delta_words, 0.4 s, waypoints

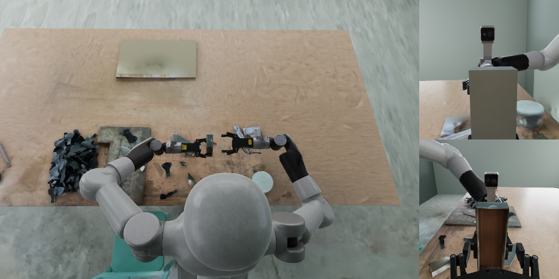R 87 968 336, -100 1 -1, -1 -1 100, 69. L 12 1033 334, 100 1 0, 0 -1 -100, 59. Camera 1179, 2 94 34, 100 -2 0

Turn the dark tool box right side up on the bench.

R down 2 near 1 tipaway 0 L up 2 away 2 tipaway 0 close 14
